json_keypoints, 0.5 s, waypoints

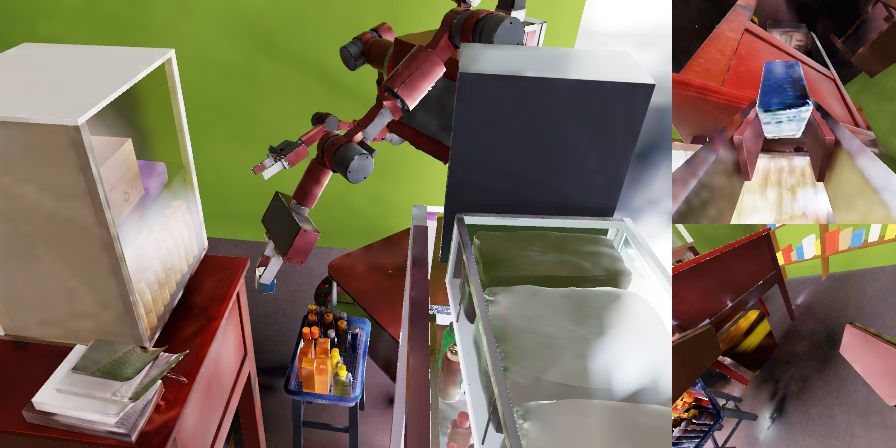R 386 -417 664, 94 0 -35, -11 -94 -31, 92. L 686 203 809, 53 -6 -84, 21 98 7, 26. Camera 1019 955 1481, -46 -69 -56, -83 56 0
{"right": {"points": [273.3, -417.7, 705.8, 391.9, -364.5, 681.0, 379.2, -470.1, 646.1]}, "left": {"points": [621.9, 209.7, 910.5, 690.8, 225.7, 810.9, 681.3, 180.3, 807.8]}}

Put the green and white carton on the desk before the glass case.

{"right": {"points": [273.9, -418.8, 703.8, 392.6, -365.8, 678.9, 379.8, -471.1, 644.1]}, "left": {"points": [742.4, 232.8, 934.7, 810.5, 240.7, 835.7, 809.0, 220.8, 835.1]}}
